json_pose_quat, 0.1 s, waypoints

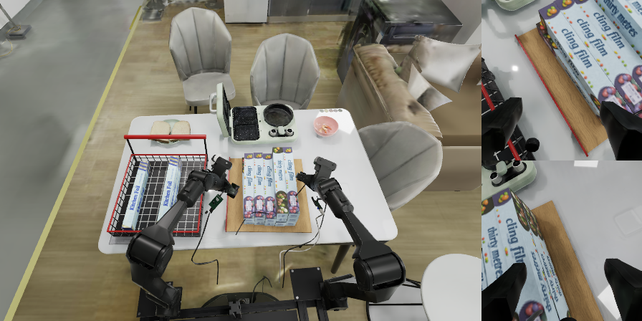R 366 -260 196, 59 -8 -80, -36 -91 -18, 84. L 376 84 188, 43 -32 -85, -60 -80 -1, 83. Camera -118 30 1055, 57 -1 -82, -4 -100 -1
{"right": {"position": [0.366, -0.260, 0.196], "rotation": [0.027, -0.926, 0.205, -0.315], "gripper": 0.084}, "left": {"position": [0.376, 0.084, 0.188], "rotation": [0.085, 0.911, -0.306, 0.265], "gripper": 0.083}}

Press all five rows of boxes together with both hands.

{"right": {"position": [0.369, -0.263, 0.186], "rotation": [0.037, -0.924, 0.248, -0.289], "gripper": 0.083}, "left": {"position": [0.384, 0.081, 0.179], "rotation": [0.073, 0.898, -0.354, 0.249], "gripper": 0.084}}
